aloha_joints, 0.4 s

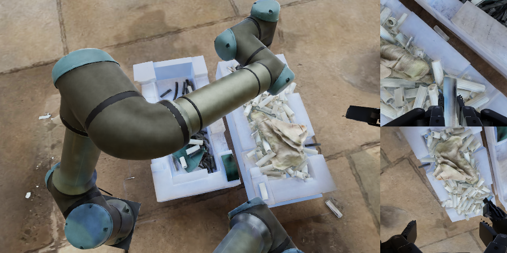R joints 44 -127 110 -95 -70 -41, 374 -339 594, 48 1 -88, 1 100 2, 88. L joints 49 -55 73 -106 -103 -15, 580 -125 300, -18 -13 -98, 41 89 -19, 19. Camera 107 15 1056, 33 7 -94, 20 -98 0
[0.861, -0.957, 1.279, -1.854, -1.798, -0.258, 0.22, 0.774, -2.219, 1.924, -1.651, -1.216, -0.707, 1.00]

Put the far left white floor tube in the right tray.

[0.794, -0.825, 1.156, -1.859, -1.809, -0.250, 0.00, 0.774, -2.219, 1.924, -1.651, -1.216, -0.707, 1.00]
